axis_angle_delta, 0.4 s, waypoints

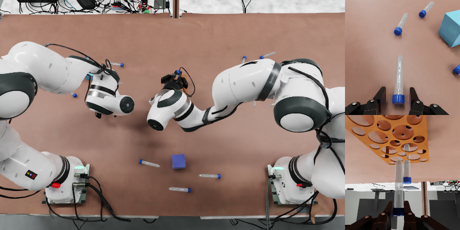R 452 -1 159, 88 -25 -41, 26 97 -3, 20. L 335 415 27, 30 59 -75, 88 -47 -1, 42. Camera -91 18 1045, 35 1 -94, 0 -100 -1

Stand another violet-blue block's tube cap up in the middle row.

right position: 0.1 0.3 -1.3; rotation: 0.52 -0.61 0.60 0.8; gripper: 0.0
left position: 0.1 -0.1 -0.7; rotation: 0.04 -0.49 0.87 1.3; gripper: 4.2
